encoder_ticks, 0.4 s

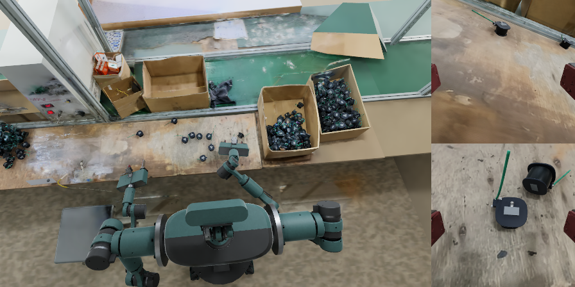R joints 116 -119 48 77 -37 -90 -129, 482 -132 65, 66 -12 -74, -18 -98 0, 86. L joints -51 -98 106 -141 22 36 -25, 400 413 77, 93 -1 -37, 12 -94 31, 86. Camera -18 -1 1257, 39 -2 -92, -9 -100 -1
3370,697,2593,2922,1632,1026,580,86,1462,928,3254,445,2295,2458,1768,86

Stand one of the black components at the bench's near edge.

3367,700,2594,2916,1633,1037,584,58,1461,931,3252,442,2293,2460,1767,86
